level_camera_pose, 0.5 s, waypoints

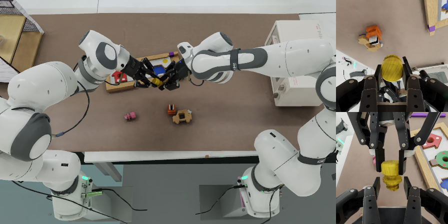R -31 1051 615, -71 69 -15, -3 19 98, 45. L -58 1033 616, 71 70 -11, 24 -9 97, 36. Camera 1200, 0 91 42, 100 0 0
R492763404429569485497519598045 L485758404571570489524491597036

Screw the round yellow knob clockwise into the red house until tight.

R501755406429569484496518598045 L483756405570570489525491596000
